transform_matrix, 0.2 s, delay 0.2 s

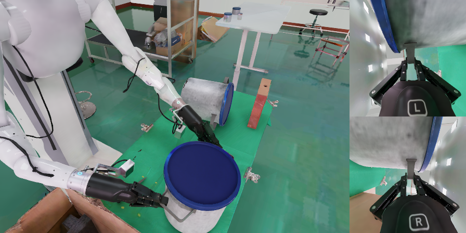R 609 -168 223, 89 40 -21, 19 9 98, 19. L 660 133 217, 90 -39 -18, -17 6 -98, 20. Camera 817 -427 841, -42 65 -64, 84 54 0
right matrix: -0.411 0.190 0.892 0.609 0.912 0.087 0.401 -0.168 -0.002 0.978 -0.209 0.223; gripper: 0.019
left matrix: -0.393 -0.173 0.903 0.660 -0.919 0.065 -0.388 0.133 0.009 -0.983 -0.185 0.217; gripper: 0.020

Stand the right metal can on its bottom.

right matrix: -0.411 0.223 0.884 0.601 0.912 0.099 0.398 -0.169 0.001 0.970 -0.244 0.208; gripper: 0.000
left matrix: -0.399 -0.191 0.897 0.654 -0.917 0.083 -0.390 0.132 0.000 -0.978 -0.209 0.205; gripper: 0.000
